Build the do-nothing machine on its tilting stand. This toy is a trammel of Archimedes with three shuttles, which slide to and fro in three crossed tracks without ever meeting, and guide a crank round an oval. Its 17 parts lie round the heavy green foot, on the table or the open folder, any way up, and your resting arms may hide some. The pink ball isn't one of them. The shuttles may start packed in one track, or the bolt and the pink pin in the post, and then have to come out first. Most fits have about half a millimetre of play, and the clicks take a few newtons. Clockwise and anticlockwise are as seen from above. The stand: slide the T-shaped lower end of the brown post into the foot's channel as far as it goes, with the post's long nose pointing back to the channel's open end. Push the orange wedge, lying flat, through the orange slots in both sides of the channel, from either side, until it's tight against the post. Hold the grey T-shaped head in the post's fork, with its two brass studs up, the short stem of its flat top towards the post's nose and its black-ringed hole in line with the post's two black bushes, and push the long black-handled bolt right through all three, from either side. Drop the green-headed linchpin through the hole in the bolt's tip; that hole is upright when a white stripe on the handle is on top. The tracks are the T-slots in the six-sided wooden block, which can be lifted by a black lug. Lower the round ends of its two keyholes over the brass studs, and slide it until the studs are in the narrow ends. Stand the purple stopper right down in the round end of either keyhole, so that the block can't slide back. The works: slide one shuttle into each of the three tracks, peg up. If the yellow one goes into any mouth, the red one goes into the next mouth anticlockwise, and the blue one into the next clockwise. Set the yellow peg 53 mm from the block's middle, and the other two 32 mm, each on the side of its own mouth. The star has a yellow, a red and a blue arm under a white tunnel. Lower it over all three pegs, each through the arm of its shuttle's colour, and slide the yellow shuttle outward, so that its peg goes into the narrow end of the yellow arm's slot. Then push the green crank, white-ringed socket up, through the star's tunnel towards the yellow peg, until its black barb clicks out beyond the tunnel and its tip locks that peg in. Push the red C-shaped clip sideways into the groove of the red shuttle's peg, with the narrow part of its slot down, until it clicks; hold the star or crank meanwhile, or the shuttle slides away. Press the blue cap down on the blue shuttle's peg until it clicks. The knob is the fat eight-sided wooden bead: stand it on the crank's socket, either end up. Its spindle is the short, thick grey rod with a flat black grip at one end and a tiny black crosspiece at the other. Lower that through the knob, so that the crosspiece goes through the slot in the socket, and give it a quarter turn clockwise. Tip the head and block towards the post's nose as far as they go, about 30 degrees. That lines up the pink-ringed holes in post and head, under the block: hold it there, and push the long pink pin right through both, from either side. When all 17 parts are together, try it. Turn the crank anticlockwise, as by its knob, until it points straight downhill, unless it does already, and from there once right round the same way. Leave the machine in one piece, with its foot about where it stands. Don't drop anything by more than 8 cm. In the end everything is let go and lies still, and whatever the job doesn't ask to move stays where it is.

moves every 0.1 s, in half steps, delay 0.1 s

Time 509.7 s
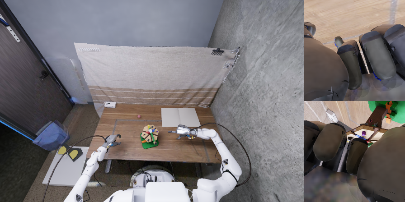C548 R557774387449586508573548452092e634727299 L425795381533592519476489596037e394727249

done
